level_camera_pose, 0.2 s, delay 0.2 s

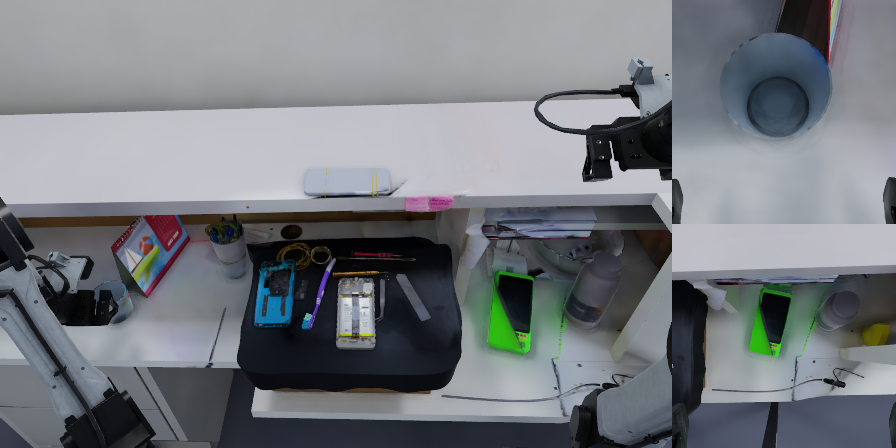R 372 387 512, 3 87 50, 100 -1 -4, 98. L -529 763 601, 3 80 60, 100 -1 -3, 98. Camera 872, -2 67 74, 100 3 0
R593597378503587550600499496098 L368691400503580560600499497098

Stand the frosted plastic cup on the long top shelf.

L367689403503578563600499497098
